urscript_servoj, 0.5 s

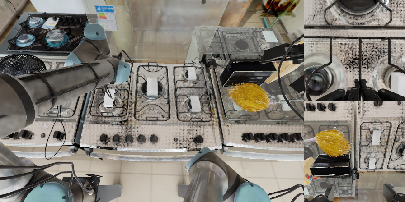R joints 45 -128 110 -96 -71 -40, 371 -363 439, 50 -3 -87, 2 100 -3, 87. L joints 67 -73 109 -126 -90 -112, 547 215 80, -1 0 -100, -100 1 1, 6. Camera 55 10 763, 48 -2 -88, 0 -100 2
servoj([0.7877, -2.2294, 1.9182, -1.6671, -1.2326, -0.7042]) # right
rq_move(1) # right
servoj([1.1736, -1.2717, 1.9078, -2.1984, -1.5738, -1.9633]) # left
rq_move(237) # left

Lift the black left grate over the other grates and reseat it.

servoj([0.9311, -1.2178, 1.7493, -2.1006, -1.5754, -2.2053]) # left
rq_move(255) # left
